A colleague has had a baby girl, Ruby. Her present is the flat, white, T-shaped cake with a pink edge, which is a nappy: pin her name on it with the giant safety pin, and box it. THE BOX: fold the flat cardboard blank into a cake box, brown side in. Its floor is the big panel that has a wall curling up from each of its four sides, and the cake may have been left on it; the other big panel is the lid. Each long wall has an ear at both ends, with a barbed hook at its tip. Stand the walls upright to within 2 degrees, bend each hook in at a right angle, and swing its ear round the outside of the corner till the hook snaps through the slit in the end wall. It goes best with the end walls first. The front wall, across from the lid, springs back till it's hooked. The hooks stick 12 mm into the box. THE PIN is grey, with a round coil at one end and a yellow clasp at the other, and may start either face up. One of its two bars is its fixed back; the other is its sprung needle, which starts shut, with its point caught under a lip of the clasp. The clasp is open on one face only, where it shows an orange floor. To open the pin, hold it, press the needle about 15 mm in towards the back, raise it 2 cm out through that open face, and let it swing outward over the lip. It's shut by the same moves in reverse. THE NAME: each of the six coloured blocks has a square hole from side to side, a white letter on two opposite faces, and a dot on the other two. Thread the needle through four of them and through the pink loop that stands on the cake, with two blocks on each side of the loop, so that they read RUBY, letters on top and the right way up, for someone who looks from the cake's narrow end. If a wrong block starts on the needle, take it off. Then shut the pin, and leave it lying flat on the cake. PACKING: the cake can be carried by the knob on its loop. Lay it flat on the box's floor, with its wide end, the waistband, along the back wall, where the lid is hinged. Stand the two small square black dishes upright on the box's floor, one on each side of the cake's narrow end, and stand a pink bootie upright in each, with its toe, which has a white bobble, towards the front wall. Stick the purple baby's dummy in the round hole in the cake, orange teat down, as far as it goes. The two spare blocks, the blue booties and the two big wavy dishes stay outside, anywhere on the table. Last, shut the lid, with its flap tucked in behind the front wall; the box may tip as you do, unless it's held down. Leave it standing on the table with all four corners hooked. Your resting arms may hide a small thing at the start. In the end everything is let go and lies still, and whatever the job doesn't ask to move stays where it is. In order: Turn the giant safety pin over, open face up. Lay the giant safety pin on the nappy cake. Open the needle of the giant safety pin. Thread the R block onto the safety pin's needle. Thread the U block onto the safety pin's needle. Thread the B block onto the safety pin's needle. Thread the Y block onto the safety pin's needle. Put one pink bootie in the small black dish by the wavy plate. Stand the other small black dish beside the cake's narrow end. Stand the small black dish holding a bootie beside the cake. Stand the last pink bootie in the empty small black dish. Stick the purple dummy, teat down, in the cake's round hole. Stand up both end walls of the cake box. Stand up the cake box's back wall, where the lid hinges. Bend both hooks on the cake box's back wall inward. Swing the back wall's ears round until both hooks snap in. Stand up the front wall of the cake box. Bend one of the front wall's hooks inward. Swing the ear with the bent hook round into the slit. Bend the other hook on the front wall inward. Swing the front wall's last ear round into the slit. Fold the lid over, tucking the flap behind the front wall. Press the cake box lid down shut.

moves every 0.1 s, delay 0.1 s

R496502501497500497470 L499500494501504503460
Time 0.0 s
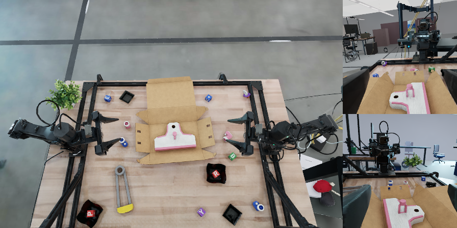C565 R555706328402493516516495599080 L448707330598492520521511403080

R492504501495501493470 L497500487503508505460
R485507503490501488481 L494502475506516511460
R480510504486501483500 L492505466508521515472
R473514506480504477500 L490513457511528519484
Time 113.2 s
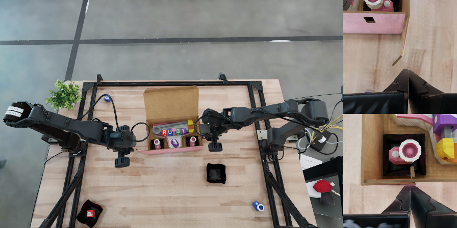C565 R536747333458591496491501600000 L455743317541591501508498400000

L500514500
L502506501
L502501501
hold
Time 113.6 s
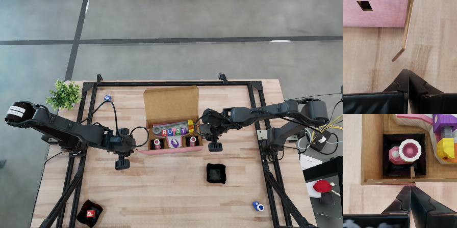C565 R536747333458591496491501600000 L455748317541591504509500400000

hold
L501498500
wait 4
L505500502
L510500505501501499500
L511500508
L509500508
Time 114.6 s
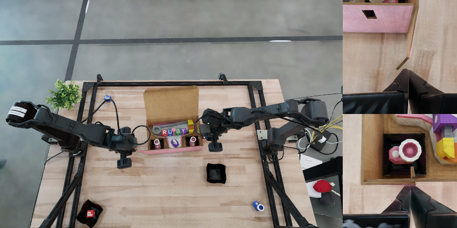C565 R536747333458591496491501600000 L457748319542590505509501400000

L506500507
L505500506
L504500506
L503500506
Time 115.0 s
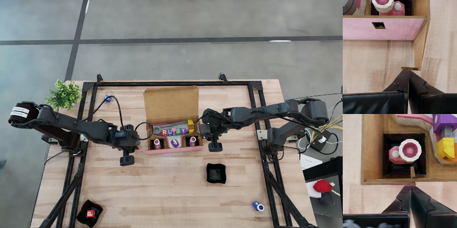C565 R536747333458591496491501600000 L459748321542590504508501400000

L502500504
hold
L496500494
L491500488
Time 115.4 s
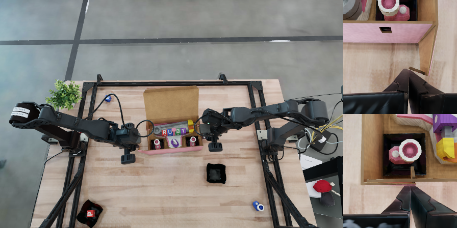C565 R536747333458591496491501600000 L460748322543590504508501400000

L494501483
L499501481
L508500488
L515499497
